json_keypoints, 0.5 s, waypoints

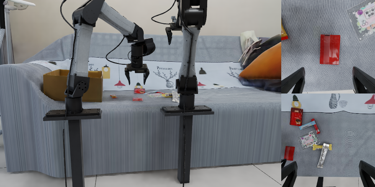R 272 -275 306, 46 -1 -89, 1 -100 2, 98. L 230 -45 98, 29 -3 -96, -6 -100 1, 73. Camera -790 80 226, 97 -14 -18, -14 -99 0
{"right": {"points": [216.1, -273.2, 412.4, 271.1, -215.9, 304.7, 272.8, -334.0, 307.6]}, "left": {"points": [194.8, -41.9, 213.2, 227.1, -91.8, 98.9, 232.3, 1.4, 97.8]}}

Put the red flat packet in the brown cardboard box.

{"right": {"points": [216.1, -273.2, 412.4, 271.0, -215.9, 304.8, 272.6, -334.0, 307.6]}, "left": {"points": [192.4, -52.5, 196.1, 231.3, -98.4, 82.2, 232.7, -4.5, 83.5]}}
